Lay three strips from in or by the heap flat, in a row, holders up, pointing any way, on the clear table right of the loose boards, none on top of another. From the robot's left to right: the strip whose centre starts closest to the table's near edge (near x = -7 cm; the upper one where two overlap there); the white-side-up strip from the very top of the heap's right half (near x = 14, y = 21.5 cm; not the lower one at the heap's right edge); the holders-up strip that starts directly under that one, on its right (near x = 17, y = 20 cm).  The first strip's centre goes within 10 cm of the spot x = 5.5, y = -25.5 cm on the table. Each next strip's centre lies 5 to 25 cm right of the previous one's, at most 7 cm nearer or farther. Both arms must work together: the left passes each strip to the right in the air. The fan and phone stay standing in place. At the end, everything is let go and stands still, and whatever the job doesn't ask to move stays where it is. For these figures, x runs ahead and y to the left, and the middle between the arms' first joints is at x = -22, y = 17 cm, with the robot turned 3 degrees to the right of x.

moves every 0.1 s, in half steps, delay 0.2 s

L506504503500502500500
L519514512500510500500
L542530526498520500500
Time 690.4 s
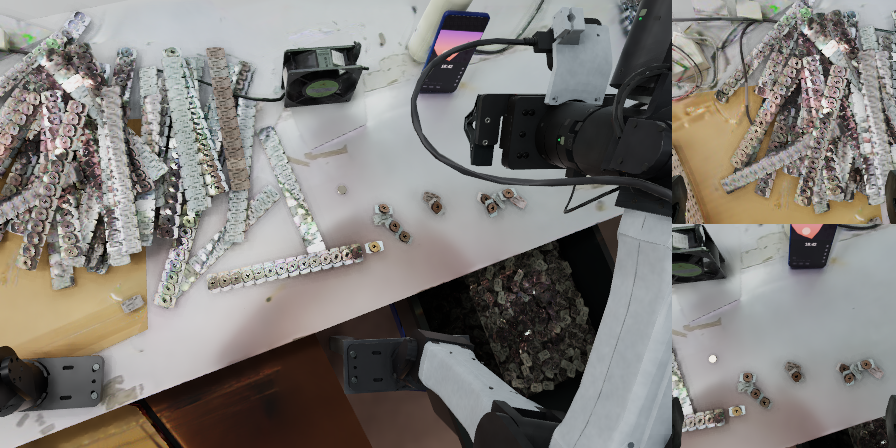C576 R565613306499587550600497507098 L406614297499588548600499504098

L569546541500534502500
L594560549502544502500
L618576551502554502500
L638586545504560502500
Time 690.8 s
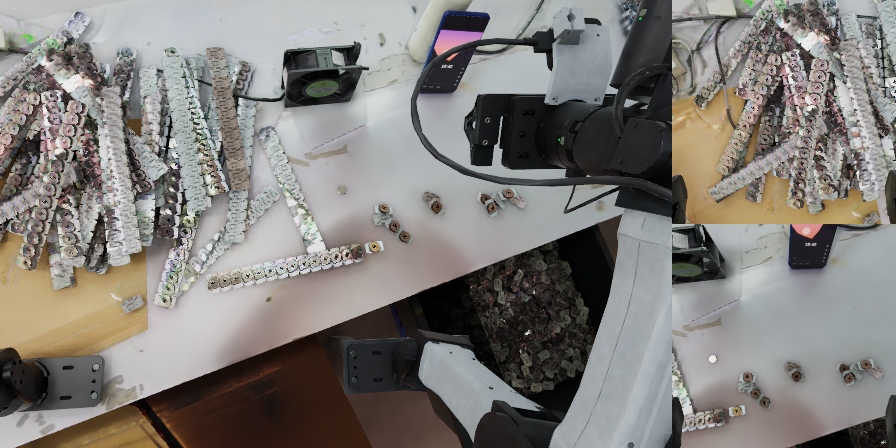C576 R565613306499587550600497507098 L416621300507589544599498489098

L658596533506566503500
L670604510508572501500
L676608486508574499500
L672608464510574497500
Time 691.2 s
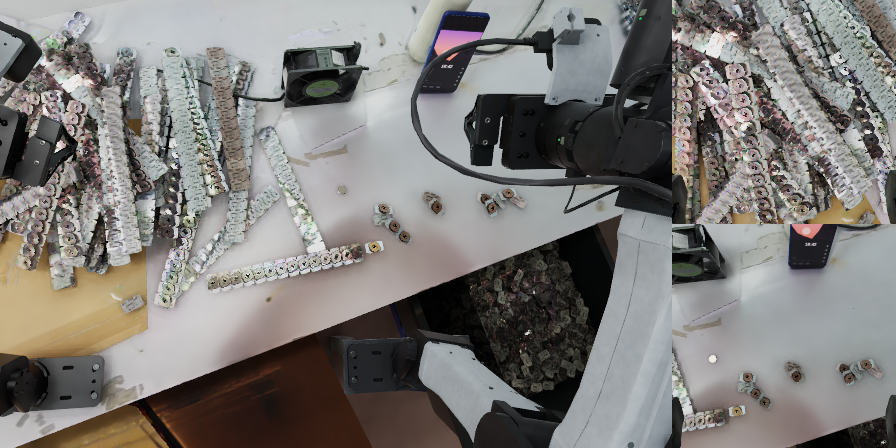C576 R565613306499587550600497507098 L441639302520592535589498454098

L666606441511574495500
L652602422509572495500
L633594410509568493500
L611584404509562493500
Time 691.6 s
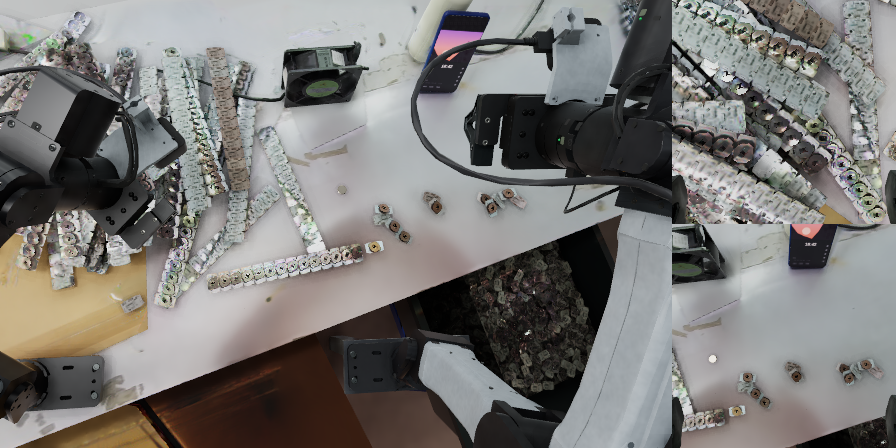C576 R565613306499587550600497507098 L463658291529593524566499425098

L587572406507554491500
L568558418507546491500
L550542438505536490500
L536524461503524492500
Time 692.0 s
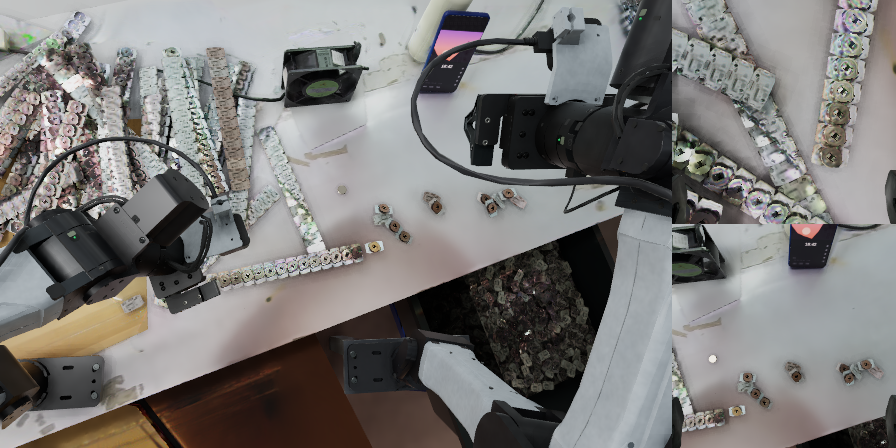C576 R565613306499587550600497507098 L480675271536593512534499406098

L526508484503514492500
L516500496503508492500
L510500497500506496500
L507502495
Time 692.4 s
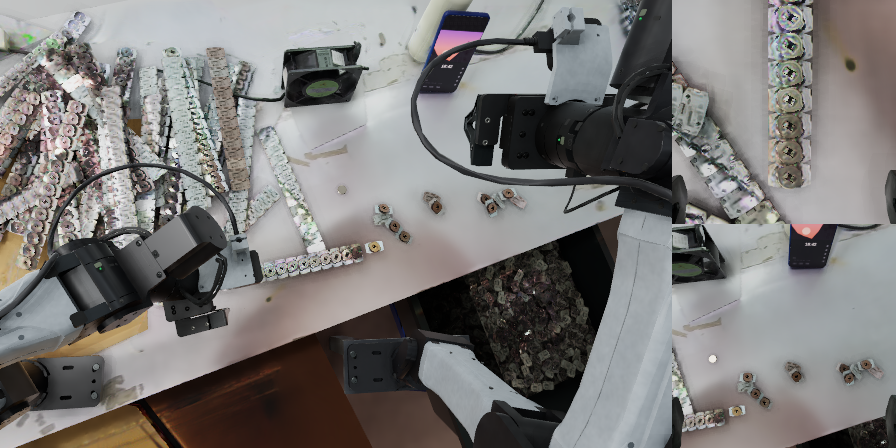C576 R565613306499587550600497507098 L483678267539592511526501403098

L507500495
L507500495
L507500495
L504500496
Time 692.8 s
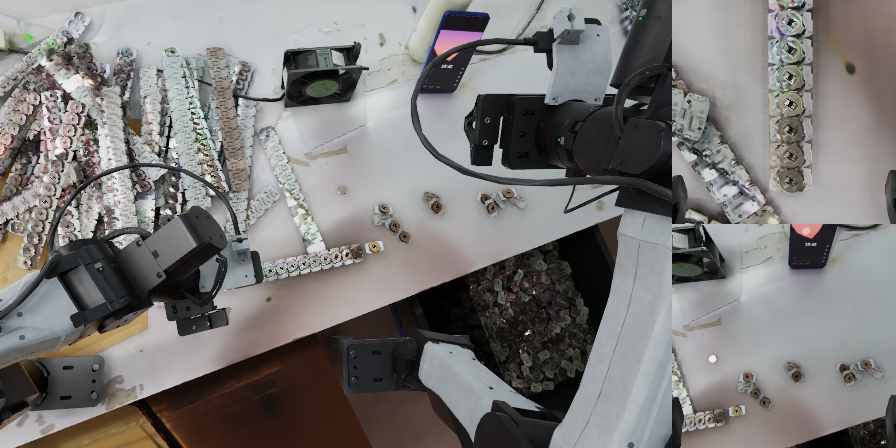C576 R565613306499587550600497507098 L484678267539591511525501403098

L504500498
hold
hold
hold
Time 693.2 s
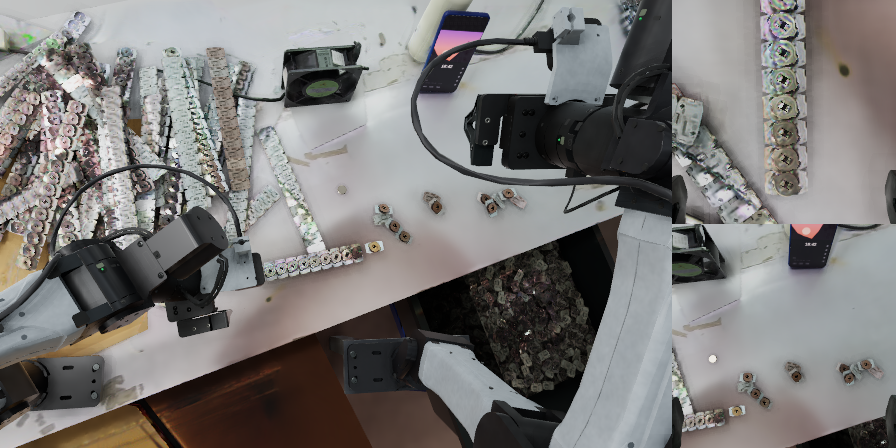C576 R565613306499587550600497507098 L484678267540591509523500403098

hold
L520514506502500496460
L535528507505500494460
L537530509505498494468
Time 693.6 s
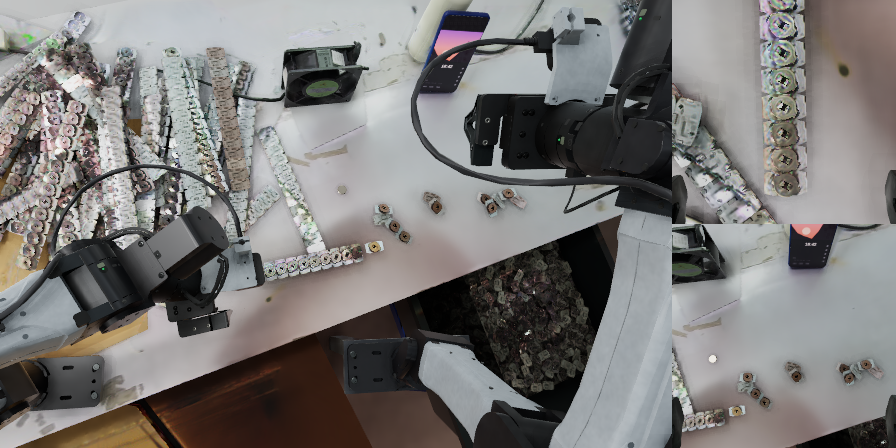C576 R565613306499587550600497507098 L485678267540591509523500403080

L533530511505496494488
L527526515505494494493
L521528514505494494500
L515526511504494496500
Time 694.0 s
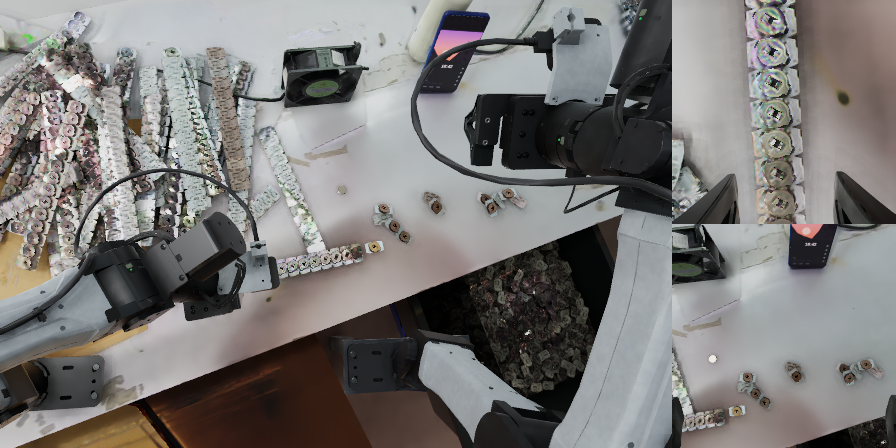C576 R565613306499587550600497507098 L490683267542590509520500402048

L511522509504494498500
L509514509504492498500
L505516509502492498500
L501518510502492500500
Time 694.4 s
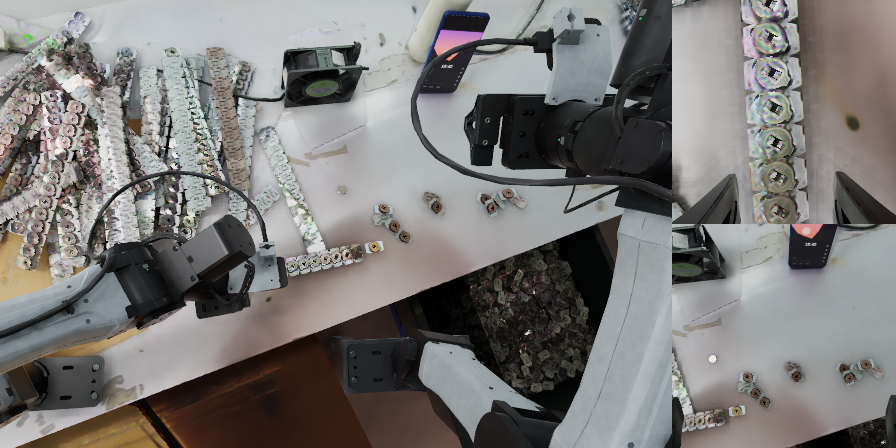C576 R565613306499587550600497507098 L493686268544589510520501402047

L499524508502492500500
L497522506502494502500
L495516506502494502500
L495508506502494502500
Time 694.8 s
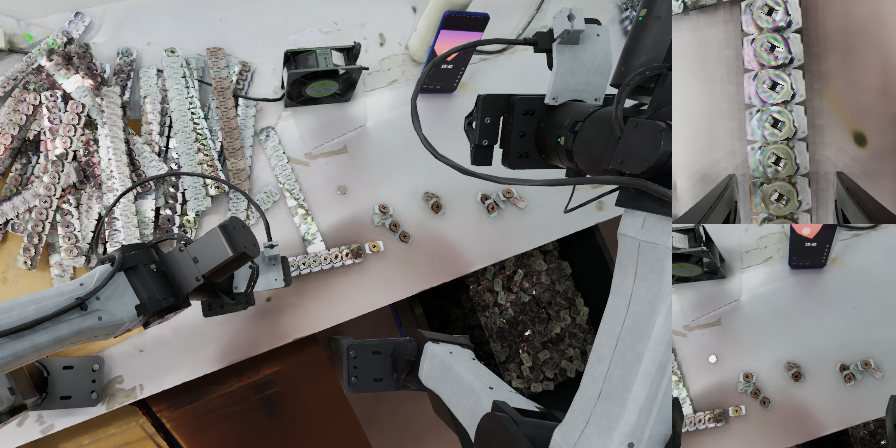C576 R565613306499587550600497507098 L495689268545589511521501402047

L493506505502494502500
L491506505502494502500
L492508503500494502500
L492506503500494502500
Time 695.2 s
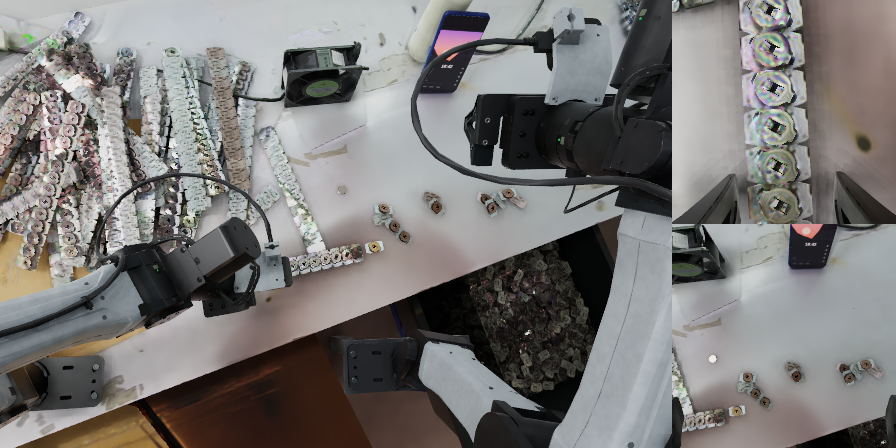C576 R565613306499587550600497507098 L495689269545589511521502402047

L494504501
L496504502
L496504502
L496504500
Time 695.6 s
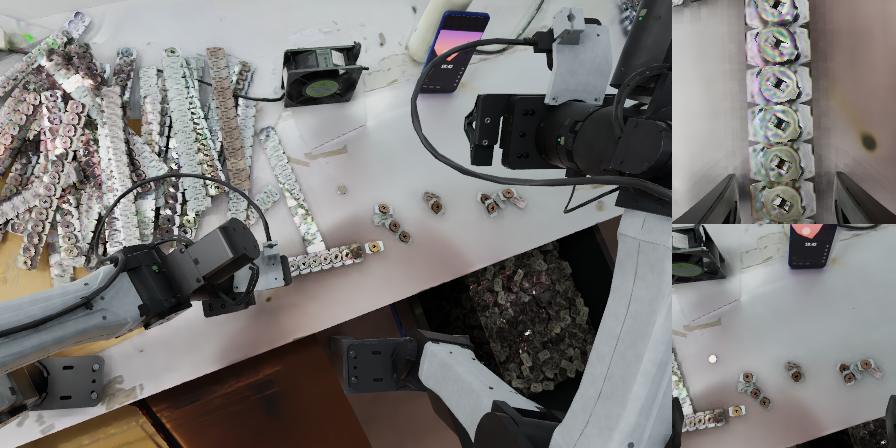C576 R565613306499587550600497507098 L495690269545589512523502403047

L496504500500500502460
L496504500500500502460
L496502500500500502472
L496502500500500502472
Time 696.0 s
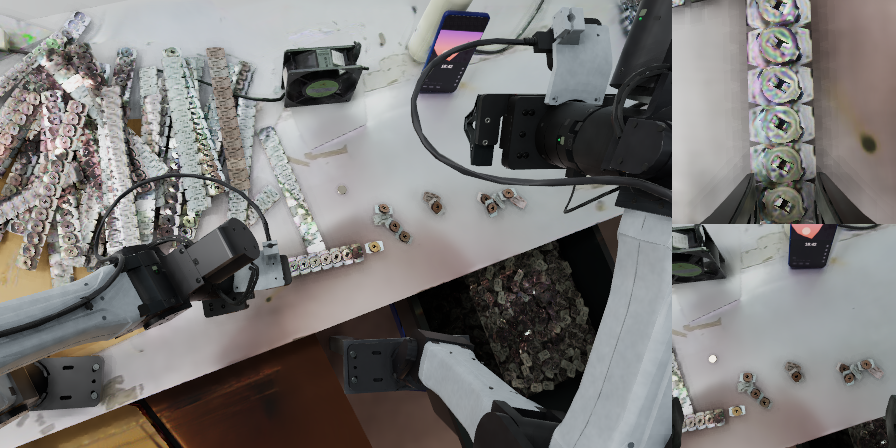C576 R565613306499587550600497507098 L495690269545588512523501403030

L496502500500500502472
R490514495500498500478 L496492500
R483528490500494500478 L496482500
R471544483502482500489 L498464500
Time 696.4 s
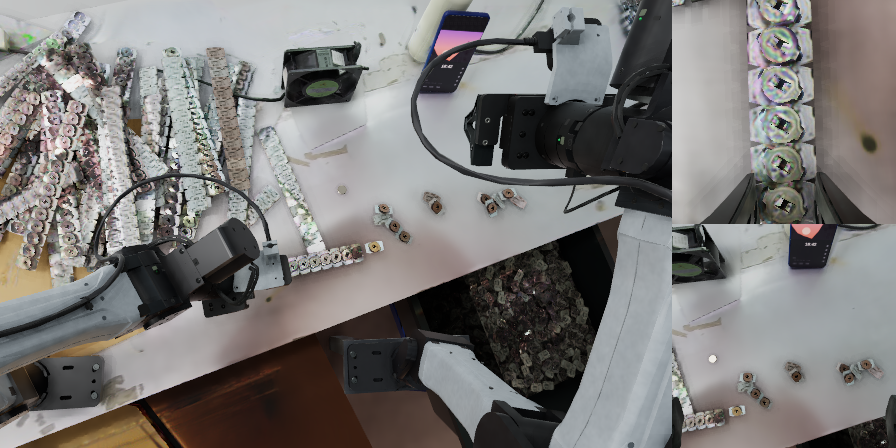C576 R565614306499587549600497507088 L495690269545588512523501403030

R463542483506468499500 L498448502
R459536486510456501500 L501432506500504500490
R459530492512446501500 L511422511502506496490
R458526498512440503500 L516418518503508494490
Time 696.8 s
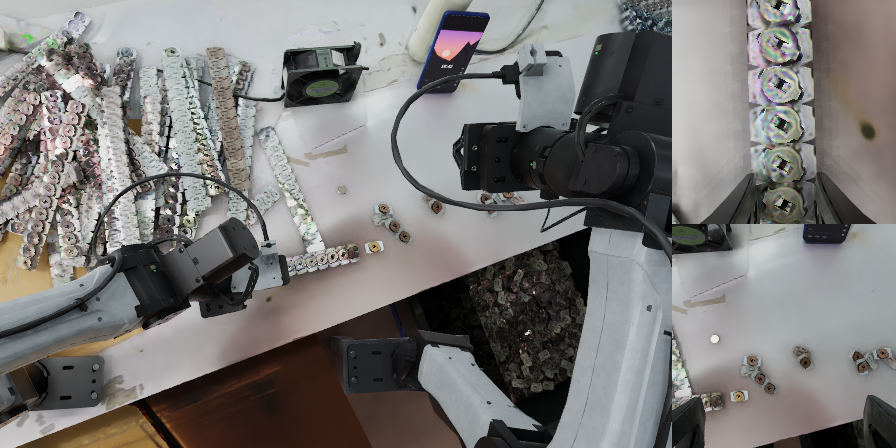C576 R562624301494589544599498517077 L493687268541590511524501403030

R460524496512438503500 L516418520503508494490
R462522496512438503500 L516422524501512494490
R465522493512438503500 L518424526501516494490
R465520493510436503500 L519430530499518494490
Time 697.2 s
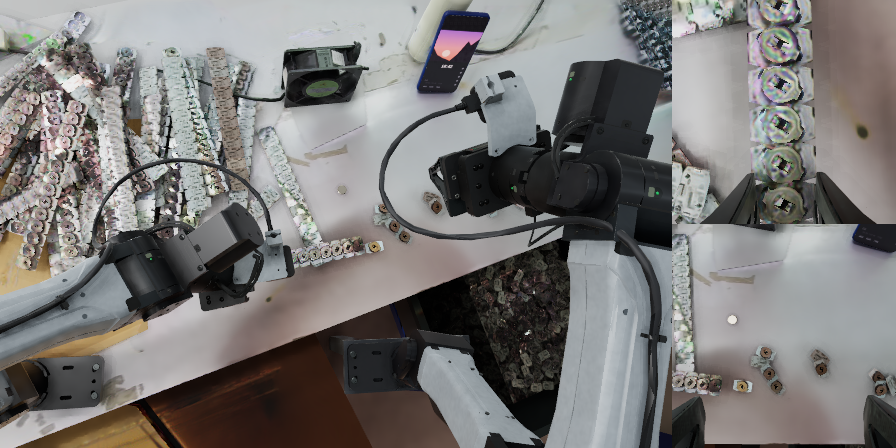C576 R557630299483589542592499539077 L494680271541591512523503403030

R465520491510436505500 L523438532499522494490
R465522489508436505500 L523448532496524496490
R465528485503436506500 L521456532496524498490
R465530483503436506500 L519454530496526498490
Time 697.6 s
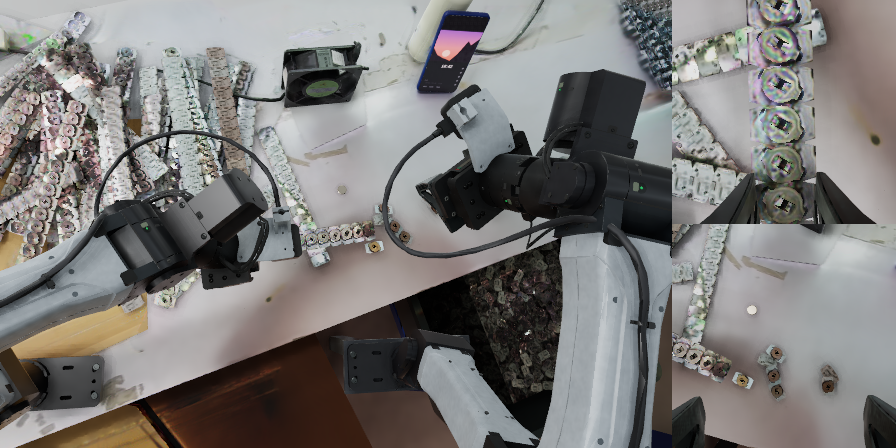C576 R552635298470588536575498566077 L496671279542590510517503402030

R464532481501436508500 L521452530496526496490
R464532477501438508500 L521450532496526496490
R462532474499438508500 L521452530496526496490
R460534472499438508500 L519452530496526496490
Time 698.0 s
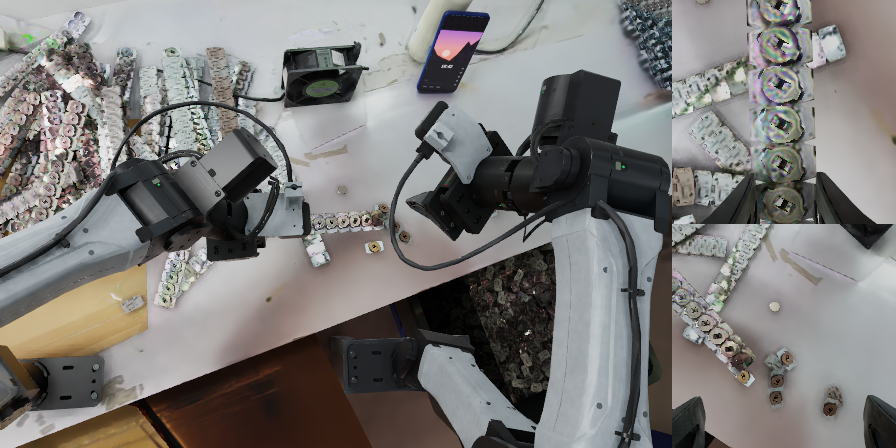C576 R549640296461588526553498585077 L499667286541591506509503400030

R460534472499438508500 L519452528494524495490
R456540472499438508500 L518452528494524495490
R454542474499442508500 L518454526494524495490
R462530478499456508500 L513462513494520495490
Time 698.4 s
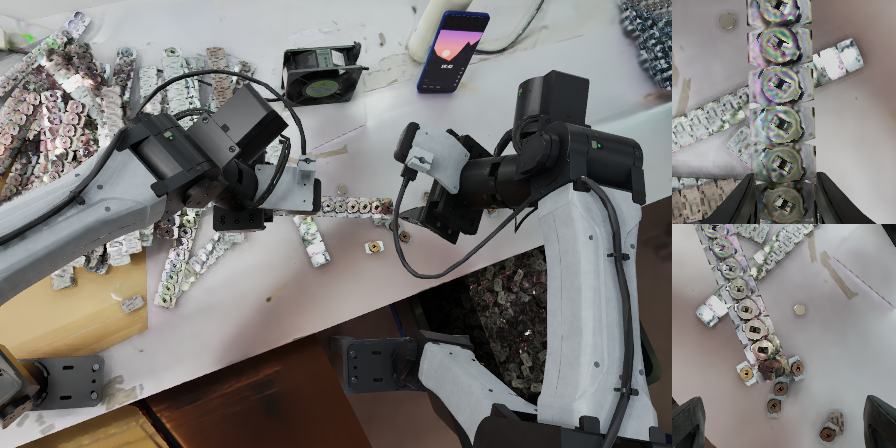C576 R545647294455588514527498596077 L501662293540591503500503400030

R467526489499474508500 L508472499494516495490
R470524495501486508500 L505480488494512495490
R468526495499492508500 L507480489495508493490
R470524497499494508500 L511478493497506492490
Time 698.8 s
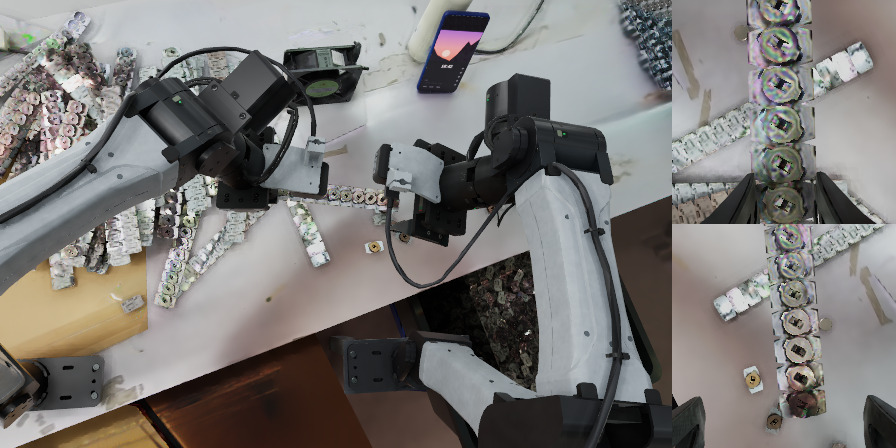C576 R541653292454588506511499599077 L502660296539592500495502400030

R476514500499498508500 L513478495497506490490
R478510498499500508500 L510480497499506492490
R478510496497502508500 L506486499499504494490
R476510494495500510500 L502492498
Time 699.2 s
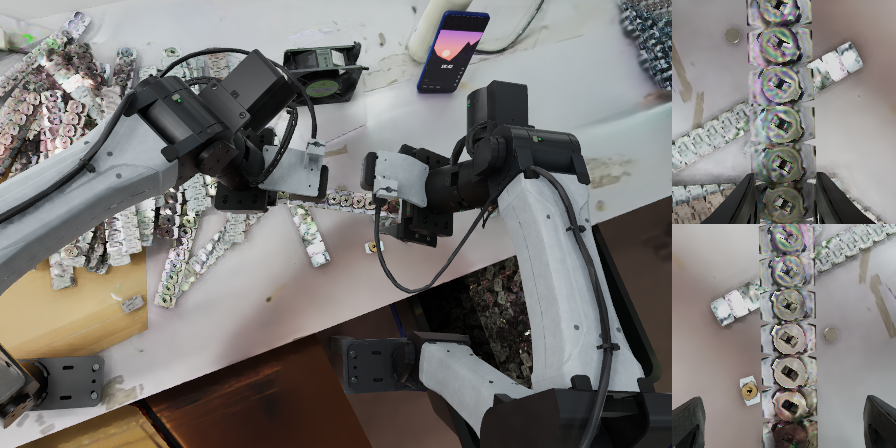C576 R539656292454588506508497600077 L502659295541591498492501400030

R476510494495502510500 L500496500
R478508494495502508500
R480506494495502508500
R484500495495500508500
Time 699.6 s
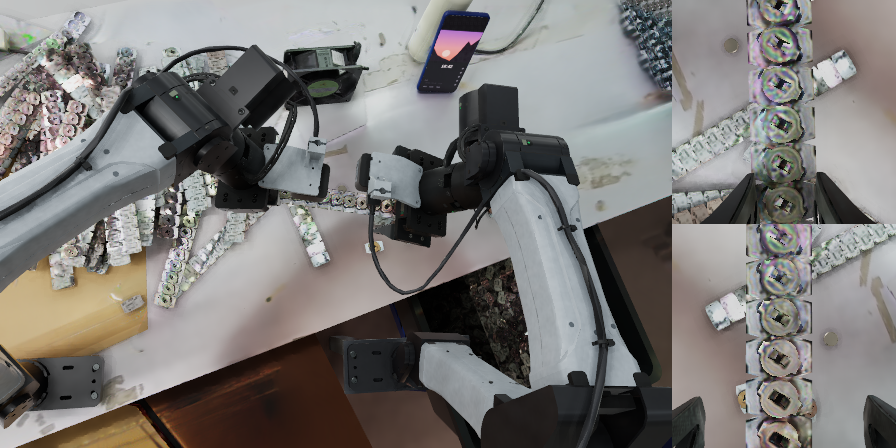C576 R538659292453588506508497600077 L503658295542591496491500400030

R487498493495500508500
R487498491495500508500
R487498491495500508500
R487498489493500507500
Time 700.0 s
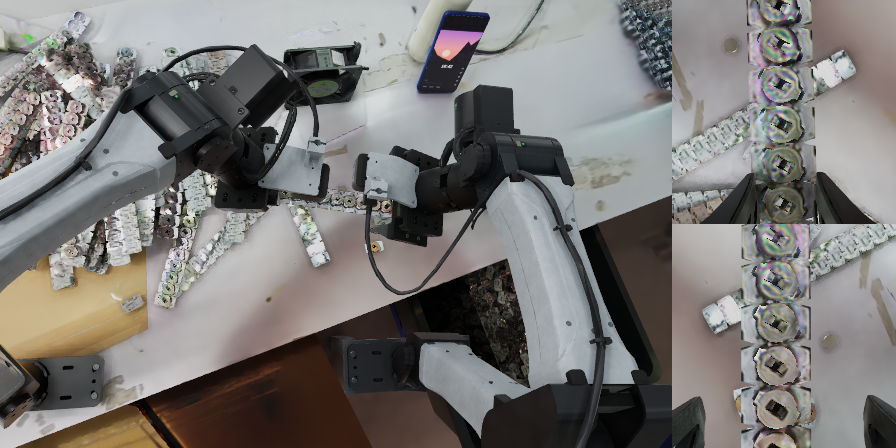C576 R537659293453588507508496600077 L503658295542591496491500400030

R489498491495500508500
R491498491495500506500
R495500491
R497500494
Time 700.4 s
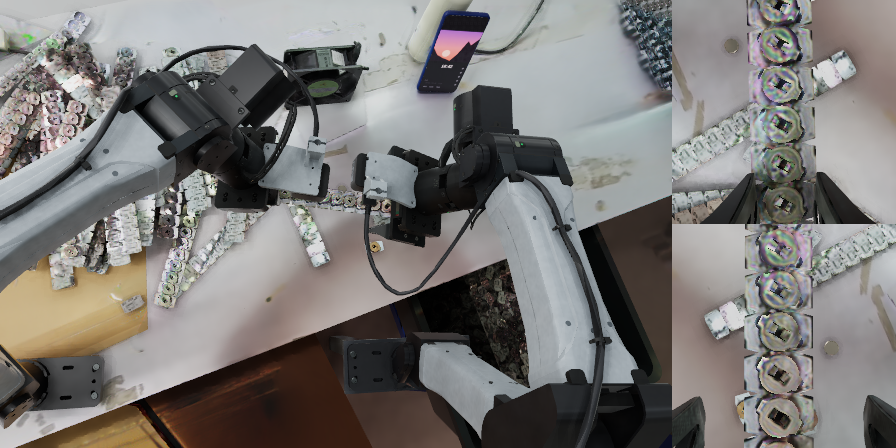C576 R536659292451587506508497600077 L503658295542591496491500400030

R500500496
hold
hold
hold
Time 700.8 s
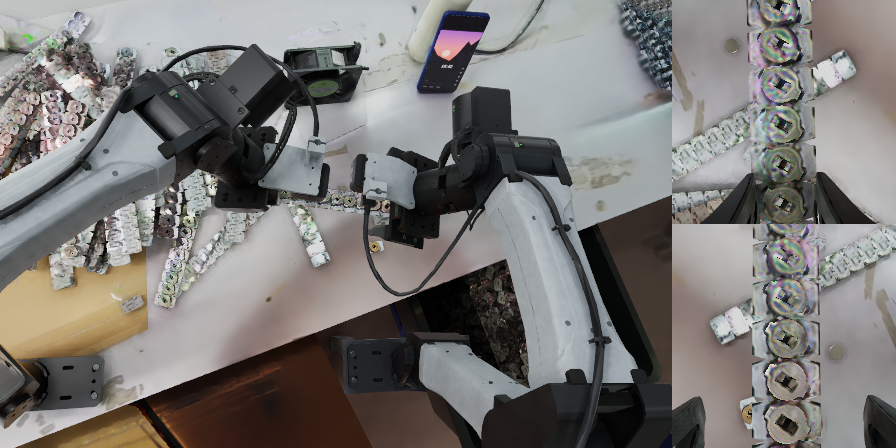C576 R536659291450586505508499600077 L503658295542591496491500400030

hold
hold
R502500502500502502465
R502498504502502504465
R500498504502502504460
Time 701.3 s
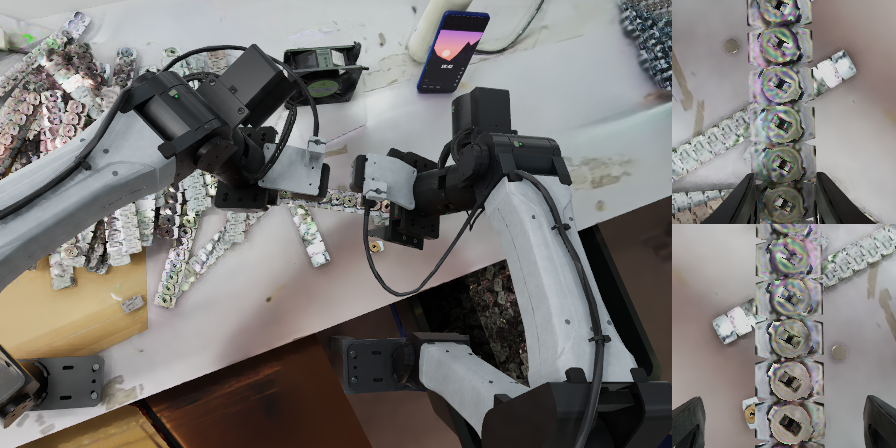C576 R535659291450586505508499600060 L503658295542591496491500400030

R500498502502502504460
R500500500500500502469
R500500500500500502471
R500500500500500502471
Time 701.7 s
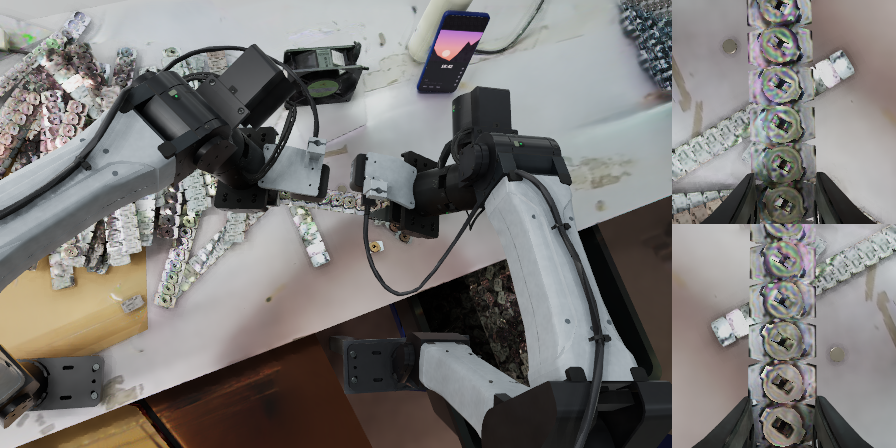C576 R535659292449586505508499600030 L503658295542591496490500400030

R500500500500502502471
L500500502502498500518
L500500502502498500518
L500500502502498500516
hold
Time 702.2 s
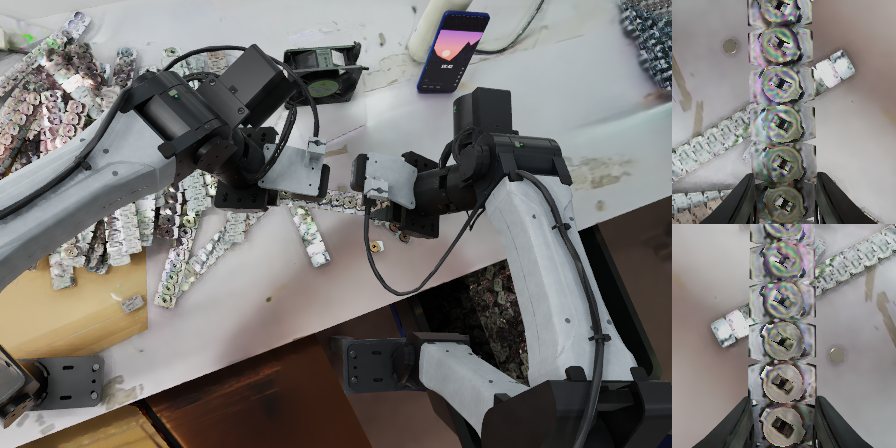C576 R535659292448585505509499600030 L503658295542591496491500400038

L500500496
L500500496
R516500501 L490486495498498500500
R532500501 L482472496498494500500
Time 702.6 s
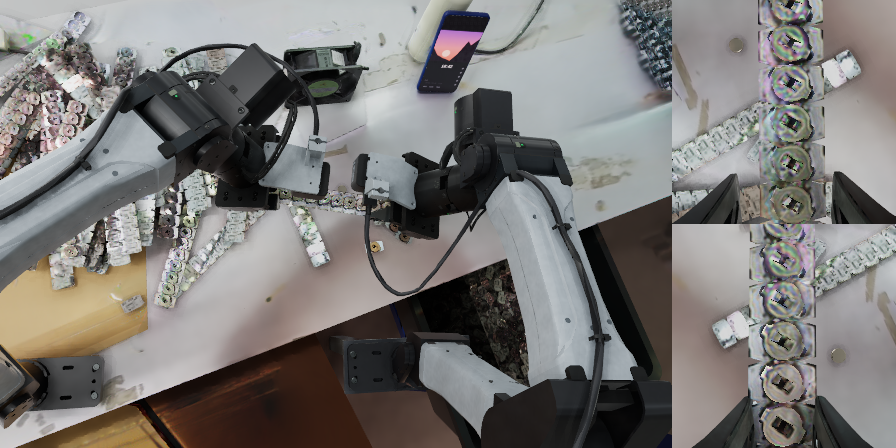C576 R535659291448585505509500600030 L503658296542591498492501400046

R558502503500502498490 L468462497498478500500
R572506505500502498490 L456456500500464498500
R577506511502500498490 L452466500500452498500
R579506515504500496490 L454486500498446500500
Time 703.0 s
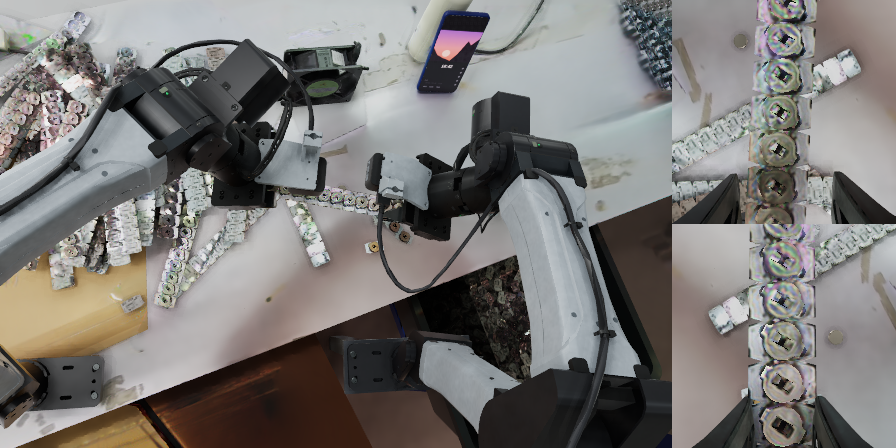C576 R541660292448585506514501599030 L501655296543590500497501400046

R579506519504500496490 L463506505498444502500
R579508519505502494490 L469516509498442502500
R580512522503504494490 L471518511500440500500
R580514522503504494490 L473512514502440498500
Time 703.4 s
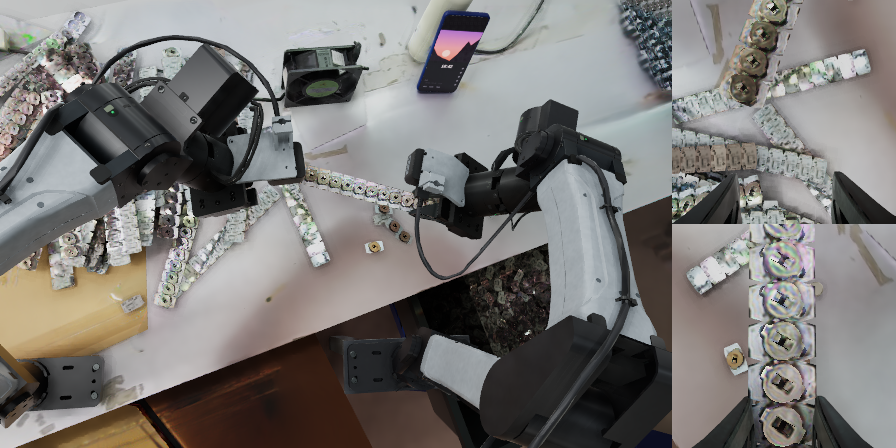C576 R554662295448585510520501598030 L494651295541590511522501402046

R582516524501506492490 L475510514504440496500
R582516524501506492490 L477510514504440496500
R582516526501508490490 L477514510504440496500
R584518528501508490490 L477514512504440496500
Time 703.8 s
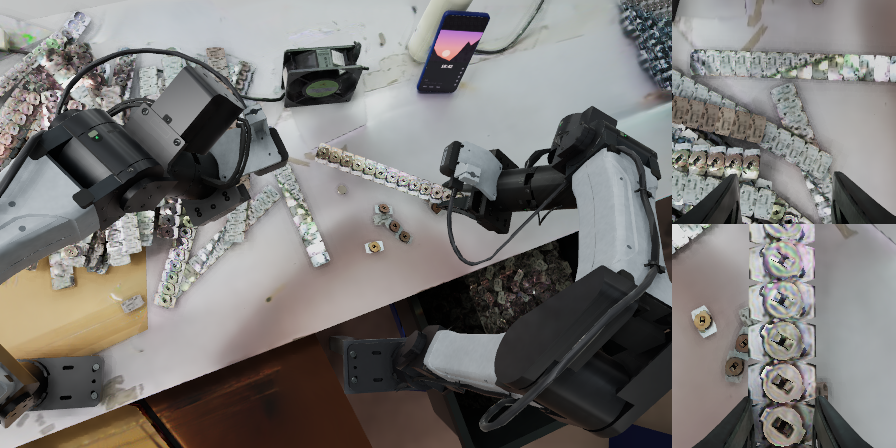C576 R568664299448584515529501596030 L488654296535591523553501415046

R586520530501510490490 L477514512504440498500
R588522530499510490490 L475514512504440498500
R588522530499510490490 L475516512504440498500
R588522530499510490490 L471518509504440498500
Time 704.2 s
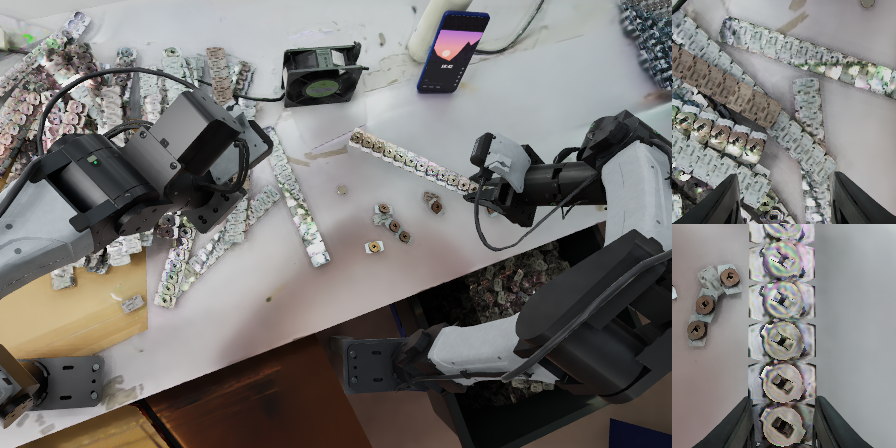C576 R580667304450584519537501593030 L485657297528590532574501433046

R588524528499512492490 L471516509506440499500
R586524528499512492490 L469516509506440499500
R586528526499512492490 L467516509506440499500
R584528528497512492490 L465518509506438499500
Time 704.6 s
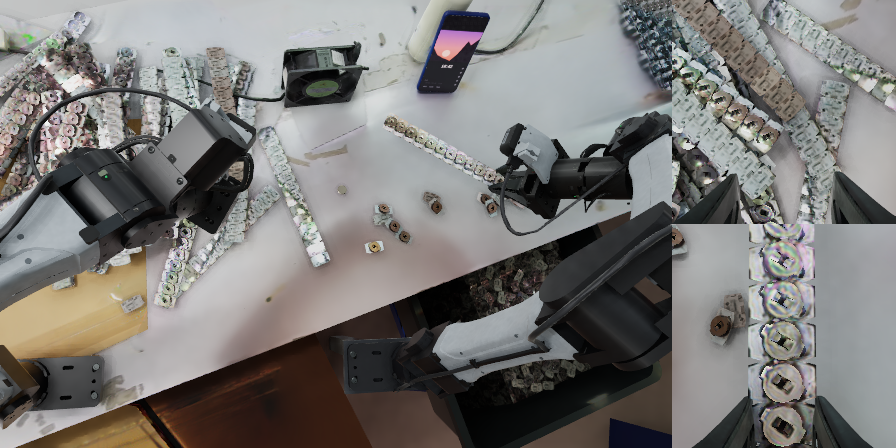C576 R591670309452585523544500590030 L481659297519590538588501453046

R584534526497514492490 L465522507506438501500
R582536526497514492490 L465526505504438502500
R559528516495510493490 L472526503502456504500
R551532513495510493490 L468534501499458508500
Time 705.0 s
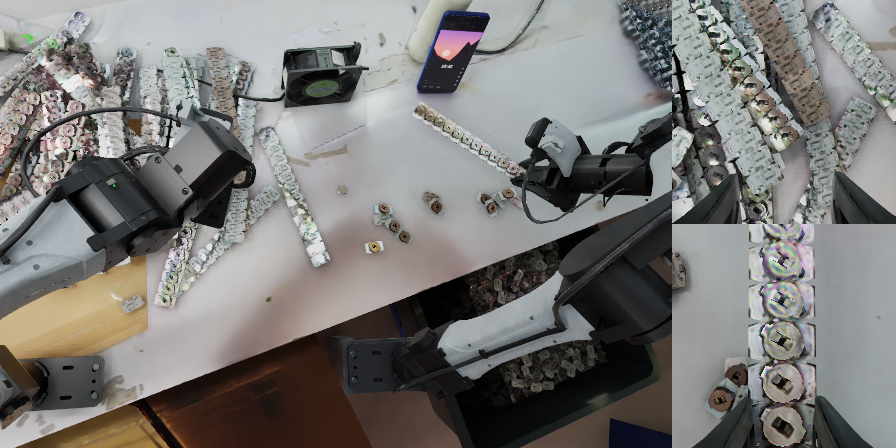C576 R603674313455585527550499586030 L478661298510589544598499480046

R545532512495508493490 L468538499499462510500
R549536513495510493490 L468540497497464510500
R541530508495508493490 L472536493497474512500
R532528503495506493490 L472538493497478512500
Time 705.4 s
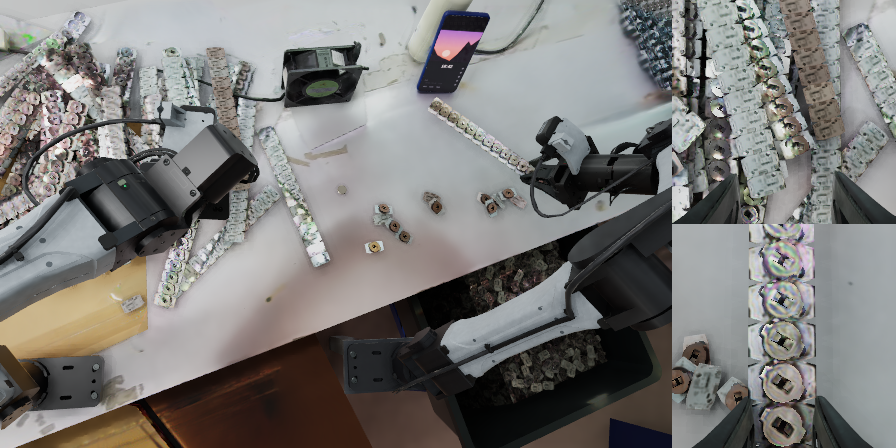C576 R611679316457585529555499584030 L476663299502588547600496503046

R526528502497504494490 L473540491497480512500
R524530504497502494490 L475542492497482514500
R524532502497502494490 L476542494497486514500
R522530500495502493490 L478538494499488512500
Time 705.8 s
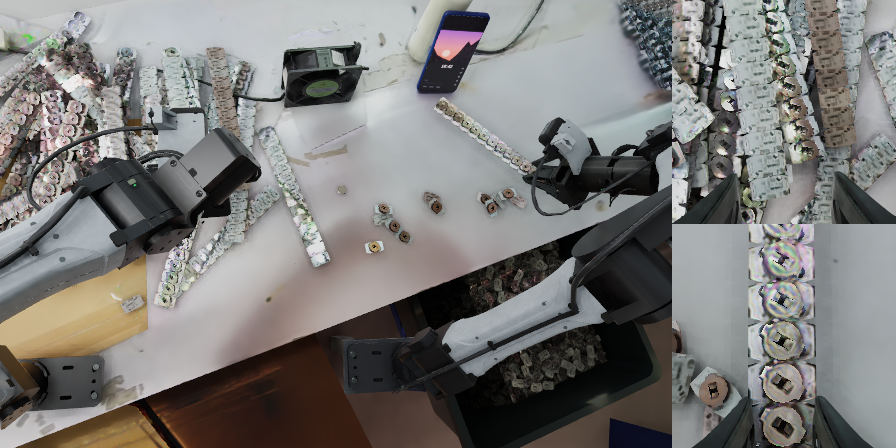C576 R613682317458586530557499582030 L474665299498589546599495512046

R522526500495504493490 L478536494499488512500
R520528500494504495490 L480534496499488510500
R520528498494502495490 L484532499499490510500
R516524497494502495490 L484528497499492512500
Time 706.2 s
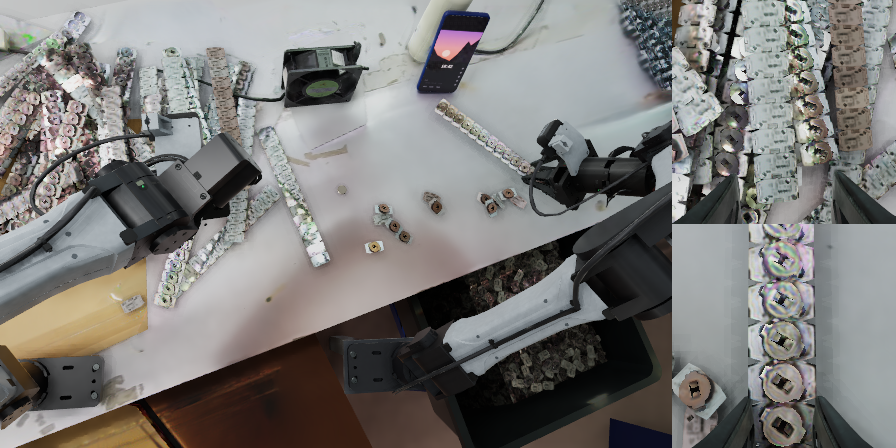C576 R614685318459586530557499582030 L473668299495589545598496519046

R516516497494502495490 L484524497499496512500
R514510497497502494490 L484520497499498512500
R514510497496502496490 L486518497499498512500
R512510497494500495490 L486518495499500512500
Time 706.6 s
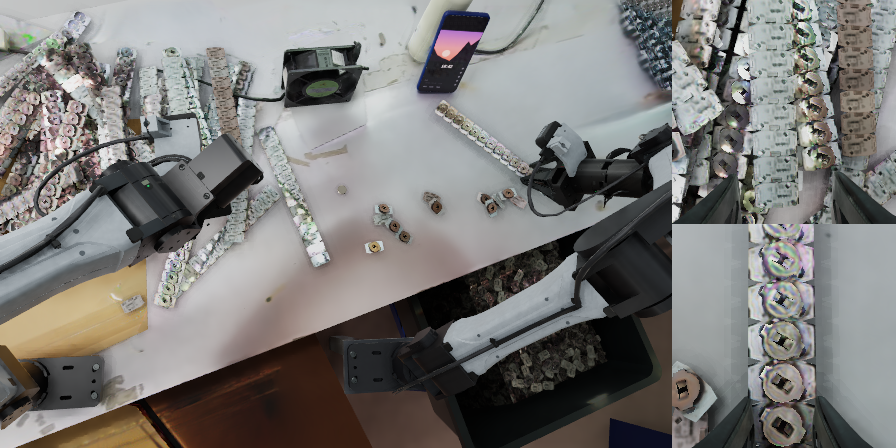C576 R615687318458586530558499582030 L473669299494589545598496522046

R511510495494500495490 L486518495499500510500
R510508497494500495490 L490512495499500508500
R508506497 L494504497
R506502499
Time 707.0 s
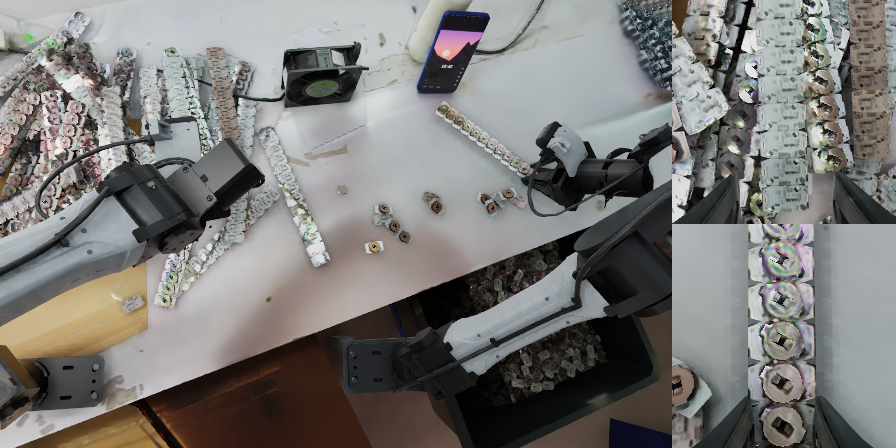C576 R616687318459587530558499582030 L471671299490589545598500522046

hold
hold
hold
hold
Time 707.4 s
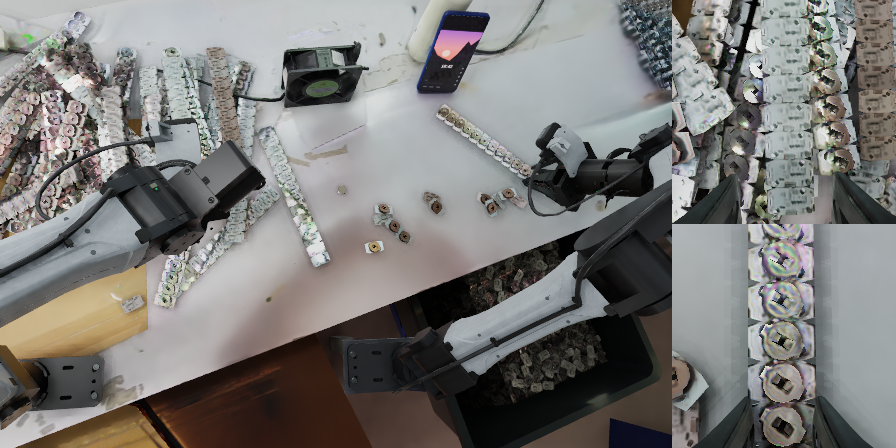C576 R616688317461588528558500582030 L471672299489588545598501522046

R498506500
R498512500
R498516500
R498520500
R498522500
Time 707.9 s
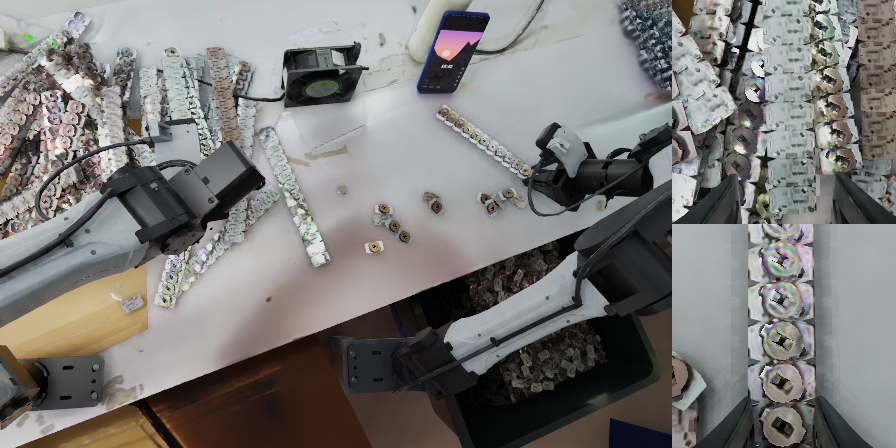C576 R617689318461588528558499582030 L471672298488589545597501522046

R496522498
R494524495
R500500500 L500500500
hold
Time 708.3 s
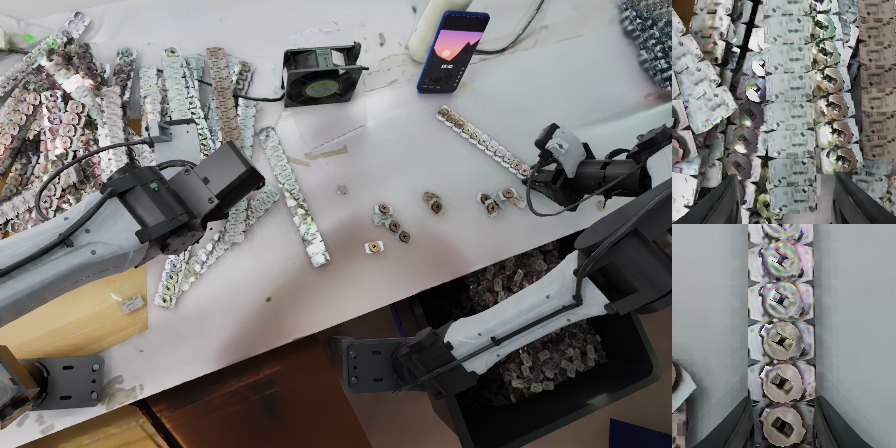C576 R617690318461588529558499581030 L471672298488589545597502522046

hold
hold
R496500498500500500520 L499512510
R496498498500500500520 L498522520500498500500
R496498498500500500518 L500526520
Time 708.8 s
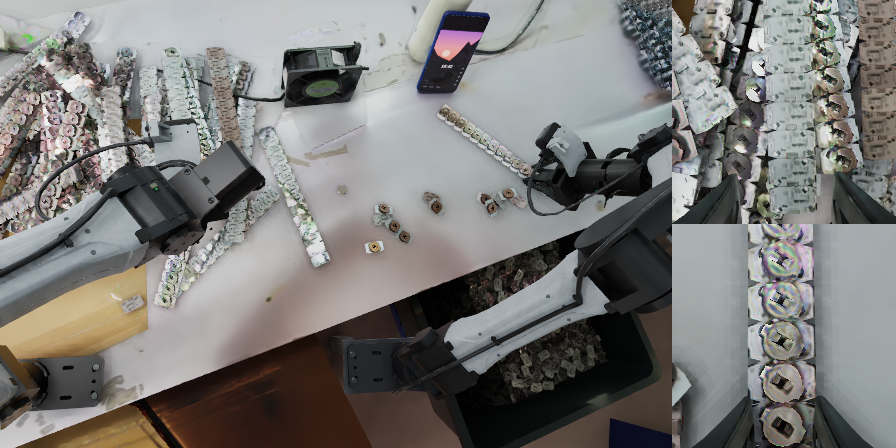C576 R618690318461588529558499581031 L471672298489589545597501522046

R496498496 L498534520
R496498498 L498530518
R496498498 L499528516
R496498498 L497528512
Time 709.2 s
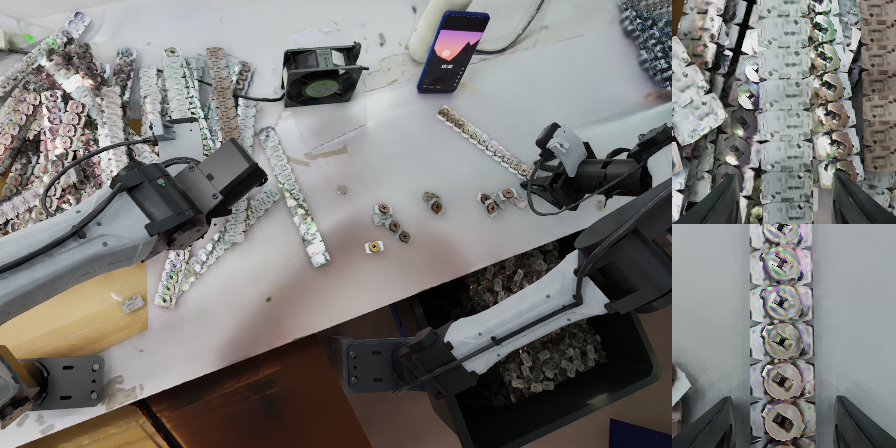C576 R618690318461588529558499581049 L471675300488589545597501523046

R496498498 L495528510
R496498498 L495530508
L495530508
L495528506
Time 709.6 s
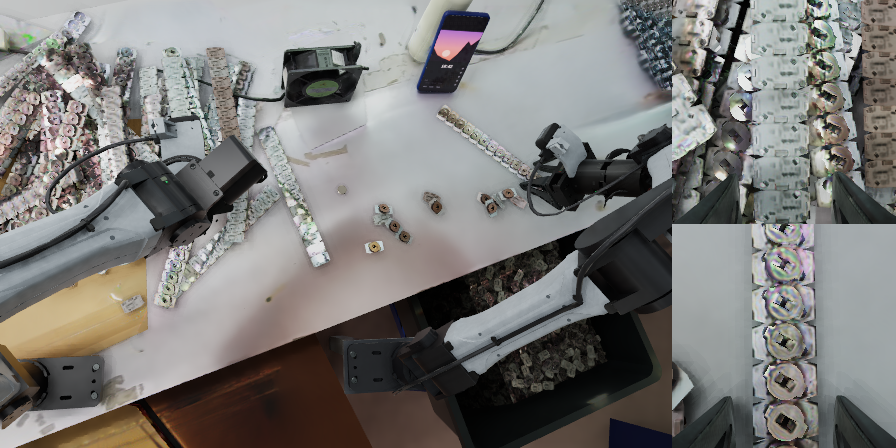C576 R617690318461587529558499581049 L471677302488588546597501524046

L496522504
L496516502
L496514502
L494514501
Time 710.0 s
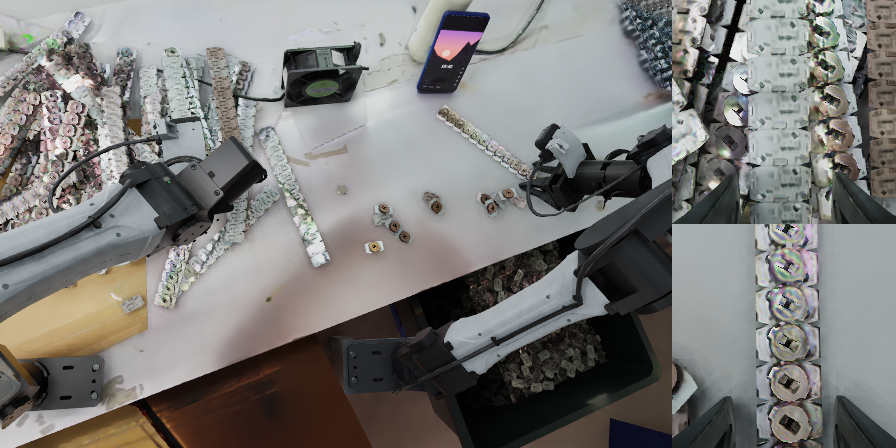C576 R617690318461587529558499581049 L472679303488588546597500524046

L496512500
L498508500
L502504498
hold
